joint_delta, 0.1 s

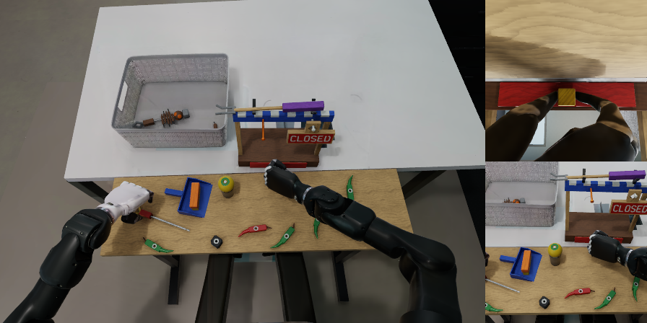R joints -49 -32 67 13 -103 -3 -1, 543 -100 19, 82 -6 -57, 8 100 0, 18, tips 2 93 166, 2 132 184, -10 96 122, -27 101 119, -48 106 117. L joints -27 51 -23 -11 38 6 -48, 433 284 41, -2 -2 -100, 91 -42 -1, 43, tips -5 96 166, -3 155 173, 7 109 114, 24 112 115, 42 111 114. Camera 146 -12 862, 45 2 -89, -4 -100 -4

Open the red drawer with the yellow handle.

R500500500500500500500482r500500500 L519496518502516485505497
